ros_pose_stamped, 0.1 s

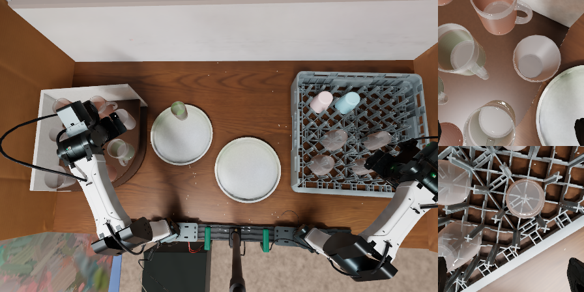R 252 -464 221, 25 -11 -96, -61 -79 -7, 81. L 350 435 294, 41 28 -87, 53 -85 -2, 90. Camera 146 7 1042, 20 7 -98, 3 -100 -6
right_pose: {position: {x: 0.2525, y: -0.4639, z: 0.2208}, orientation: {x: 0.935, y: -0.327, z: 0.137, w: 0.011}}
right_gripper: {position: 0.0805}
left_pose: {position: {x: 0.3495, y: 0.4353, z: 0.2941}, orientation: {x: -0.930, y: -0.261, z: -0.244, w: 0.081}}
left_gripper: {position: 0.0895}

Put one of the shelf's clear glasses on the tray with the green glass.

right_pose: {position: {x: 0.2689, y: -0.4885, z: 0.1836}, orientation: {x: 0.925, y: -0.368, z: 0.088, w: 0.029}}
right_gripper: {position: 0.0806}
left_pose: {position: {x: 0.3842, y: 0.4316, z: 0.2591}, orientation: {x: -0.949, y: -0.229, z: -0.208, w: 0.054}}
left_gripper: {position: 0.0890}
